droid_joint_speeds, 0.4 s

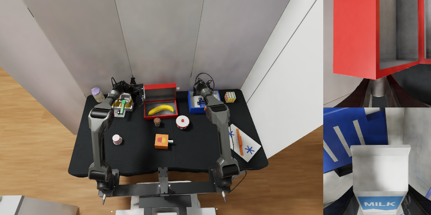R joints 8 142 -116 -38 66 -53, 528 -350 54, 19 -52 -83, 94 -14 30, 42. L joints -10 129 -102 -27 37 101, 551 151 124, 49 -36 -80, -86 -5 -50, 16. Camera -199 -4 1042, 55 1 -83, -3 -100 -3

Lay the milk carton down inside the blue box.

[0.01, 0.01, -0.04, 0.00, 0.04, -0.01, 0.44, 0.00, 0.00, 0.00, 0.00, 0.00, 0.00, 1.00]
